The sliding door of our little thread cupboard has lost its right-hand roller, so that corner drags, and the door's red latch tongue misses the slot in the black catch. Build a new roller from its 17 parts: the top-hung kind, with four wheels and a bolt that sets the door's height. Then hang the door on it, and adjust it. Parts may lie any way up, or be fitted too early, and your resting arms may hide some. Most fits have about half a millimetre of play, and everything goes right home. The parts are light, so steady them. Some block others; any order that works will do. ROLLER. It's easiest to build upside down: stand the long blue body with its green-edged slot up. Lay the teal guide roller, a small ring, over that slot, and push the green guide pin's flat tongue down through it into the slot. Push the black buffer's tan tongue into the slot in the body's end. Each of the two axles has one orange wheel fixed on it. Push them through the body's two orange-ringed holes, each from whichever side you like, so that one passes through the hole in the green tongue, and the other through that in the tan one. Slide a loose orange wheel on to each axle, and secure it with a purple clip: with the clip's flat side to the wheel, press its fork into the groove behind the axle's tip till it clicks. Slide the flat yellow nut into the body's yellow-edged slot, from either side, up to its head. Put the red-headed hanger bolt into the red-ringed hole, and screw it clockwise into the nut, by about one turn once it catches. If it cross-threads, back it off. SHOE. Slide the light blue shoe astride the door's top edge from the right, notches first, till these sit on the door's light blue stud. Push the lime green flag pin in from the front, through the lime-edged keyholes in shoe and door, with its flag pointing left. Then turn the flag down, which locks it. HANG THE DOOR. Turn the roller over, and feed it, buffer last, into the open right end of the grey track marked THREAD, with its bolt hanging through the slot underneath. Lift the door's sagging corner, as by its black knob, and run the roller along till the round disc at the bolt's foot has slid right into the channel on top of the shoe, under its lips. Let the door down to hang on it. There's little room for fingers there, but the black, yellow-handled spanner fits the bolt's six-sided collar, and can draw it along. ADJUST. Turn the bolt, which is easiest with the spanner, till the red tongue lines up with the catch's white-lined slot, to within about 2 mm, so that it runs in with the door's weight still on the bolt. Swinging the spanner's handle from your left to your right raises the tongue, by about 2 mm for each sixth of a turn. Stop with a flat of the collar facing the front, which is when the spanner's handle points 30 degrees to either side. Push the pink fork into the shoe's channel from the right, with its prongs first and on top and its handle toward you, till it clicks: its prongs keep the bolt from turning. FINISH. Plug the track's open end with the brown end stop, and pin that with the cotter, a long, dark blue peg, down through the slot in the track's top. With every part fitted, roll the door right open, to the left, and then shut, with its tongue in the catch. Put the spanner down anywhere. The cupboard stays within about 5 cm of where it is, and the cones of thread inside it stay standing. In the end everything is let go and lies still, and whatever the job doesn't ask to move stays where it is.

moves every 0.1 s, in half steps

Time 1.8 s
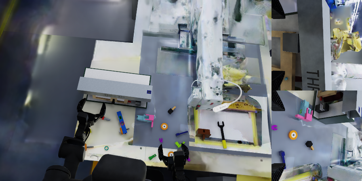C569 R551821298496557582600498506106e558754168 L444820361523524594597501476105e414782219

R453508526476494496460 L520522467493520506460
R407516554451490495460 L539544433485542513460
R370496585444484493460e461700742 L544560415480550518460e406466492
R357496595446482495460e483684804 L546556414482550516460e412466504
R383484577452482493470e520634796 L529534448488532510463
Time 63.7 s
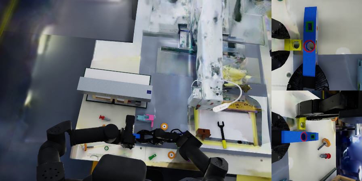C569 R504855311412546511512500599026e588768250 L492853297499600494599501489025e413765287

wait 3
L501498502502502499500
L501498504
L501498504506502498500
L500500506506502498500
L500500506e500482521
L499502511e503476526
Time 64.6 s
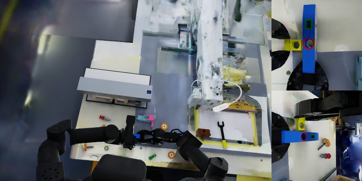C569 R504855311412546511512500599026e588768250 L493853297500600496599499488025e413764288

L497500518
L498500515
L500500508
L500500508
L500500506
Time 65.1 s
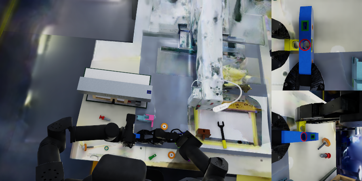C569 R505855311412546511512500599026e588768250 L493853300500600497599500487025e413762290

L499498504
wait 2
L501500510
L503500518
L503500524
L502498522
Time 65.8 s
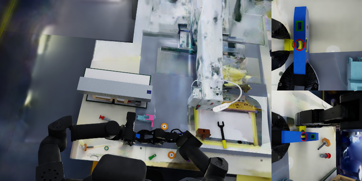C569 R504855311412546511512500599026e588768250 L493853303500600497599500487025e414761291

L502498514e507482517
L502500514e507482519
L501500518
L501500518
L500500515
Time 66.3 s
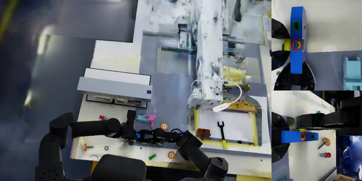C569 R505855312412546511513500599026e588768250 L494853305500600496599500487025e416759294

L499500513
L500500508
L499500504
L499500504
Le500492508
